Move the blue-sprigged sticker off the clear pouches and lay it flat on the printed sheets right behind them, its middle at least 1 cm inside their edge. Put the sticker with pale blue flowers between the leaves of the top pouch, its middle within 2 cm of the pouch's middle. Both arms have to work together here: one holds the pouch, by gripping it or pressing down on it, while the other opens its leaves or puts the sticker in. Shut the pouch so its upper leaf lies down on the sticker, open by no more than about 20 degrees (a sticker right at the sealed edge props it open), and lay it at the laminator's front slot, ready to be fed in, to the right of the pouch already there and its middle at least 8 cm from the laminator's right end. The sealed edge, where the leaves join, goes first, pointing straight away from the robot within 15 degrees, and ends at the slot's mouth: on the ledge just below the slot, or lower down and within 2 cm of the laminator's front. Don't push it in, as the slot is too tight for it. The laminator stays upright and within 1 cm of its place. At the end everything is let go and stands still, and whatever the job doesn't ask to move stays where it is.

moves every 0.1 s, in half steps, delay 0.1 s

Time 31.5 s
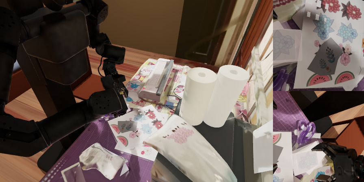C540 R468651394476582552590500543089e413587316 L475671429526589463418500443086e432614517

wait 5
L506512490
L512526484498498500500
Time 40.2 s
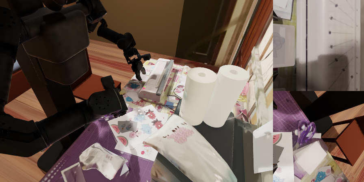C540 R468651393476582552591500542089e413587316 L511686511541590484465500406083e422591539

L476420512
L462404519
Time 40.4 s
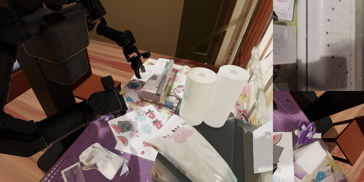C540 R468651393476582552591500542089e413587316 L509678512541590484465499406083e419587540

L464416519
L472438517
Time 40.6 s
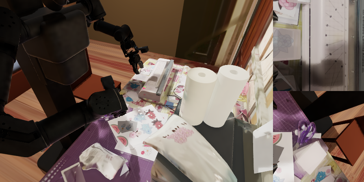C540 R468651393476582552591500542089e413587316 L505669514541590484465500406083e414583541

L486468508e474486495
L496488504e486500492
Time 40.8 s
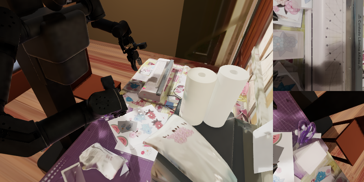C540 R468651393476582552591500542089e413587316 L503666515541590485465500406083e412581541

hold
hold
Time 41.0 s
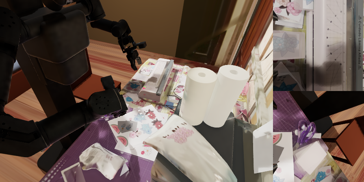C540 R468651393476582552591500542089e413587316 L503666515541590485465500406083e411581540

hold
hold
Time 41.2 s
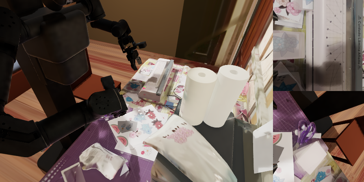C540 R468651393476582552591500542089e413587316 L503666515541590485465500406083e411581540

hold
hold
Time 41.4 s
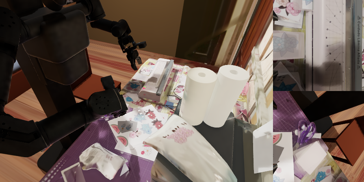C540 R468651393476582552591500542089e413587316 L503666515541590485465500406083e411581540

hold
hold
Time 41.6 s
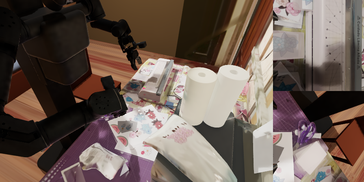C540 R468651393476582552591500542089e413587316 L503665515542590485465500406083e411581540

hold
hold
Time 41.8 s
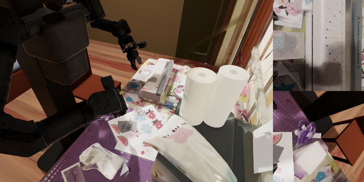C540 R468651393476582552591500542089e413587316 L503665515542590485465500406083e411581540

hold
hold
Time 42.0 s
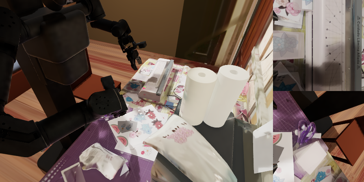C540 R468651393476582552591500542089e413587316 L503665515542590485465500406083e411581540

hold
hold
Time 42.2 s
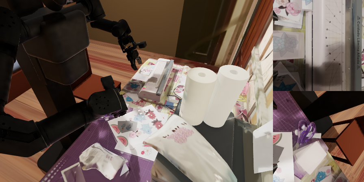C540 R468651393476582552591500542089e413587316 L503665515542590485465500406083e411581540

done
